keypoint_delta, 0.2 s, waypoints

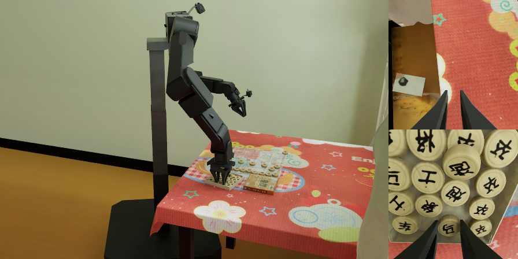R 111 779 1497, 1 100 -1, 87 -1 -49, 27. L 276 685 2121, 50 83 -25, -44 0 -90, 16. Base. Camera 797, 0 34 94, 100 0 0

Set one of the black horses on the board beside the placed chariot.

R502491503504500498497500503 L500499499501503506497502498
